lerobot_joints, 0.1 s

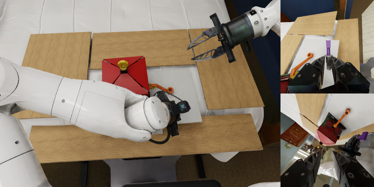R joints 37 -38 -44 -76 -104 37 -77, 437 -145 304, -8 85 -53, -78 -38 -50, 29. L joints -19 -64 24 -130 -110 29 33, 308 -105 131, 34 -51 -79, -94 -26 -23, 15. Camera 89 34 735, 44 -2 -90, -4 -100 0
{"right_j1.pos": 37.5, "right_j2.pos": -38.4, "right_j3.pos": -44.5, "right_j4.pos": -76.0, "right_j5.pos": -104.4, "right_j6.pos": 36.7, "right_j7.pos": -77.1, "right_grip.pos": 35, "left_j1.pos": -19.5, "left_j2.pos": -64.1, "left_j3.pos": 23.8, "left_j4.pos": -130.1, "left_j5.pos": -110.0, "left_j6.pos": 29.3, "left_j7.pos": 33.3, "left_grip.pos": 18}

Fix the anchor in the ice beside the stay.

{"right_j1.pos": 37.5, "right_j2.pos": -38.4, "right_j3.pos": -44.5, "right_j4.pos": -76.0, "right_j5.pos": -104.3, "right_j6.pos": 36.7, "right_j7.pos": -77.1, "right_grip.pos": 34, "left_j1.pos": -22.0, "left_j2.pos": -60.0, "left_j3.pos": 23.4, "left_j4.pos": -130.9, "left_j5.pos": -106.5, "left_j6.pos": 29.6, "left_j7.pos": 31.7, "left_grip.pos": 0}
